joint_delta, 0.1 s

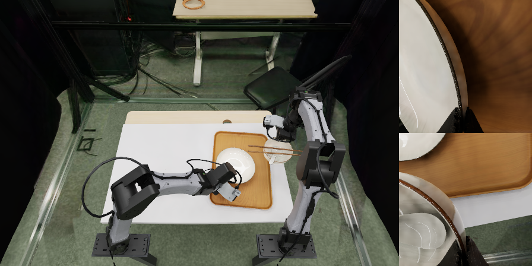R joints -6 118 110 -84 -10 -82, 391 -321 149, -1 19 -98, 96 -26 -6, 5. L joints -62 114 70 -13 -17 75, 261 -85 44, 49 -33 -81, -58 57 -58, 7. Camera -142 -13 979, 56 3 -83, 1 -100 -3

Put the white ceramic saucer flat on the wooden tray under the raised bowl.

R500500500500500500495 L505524492584560524493
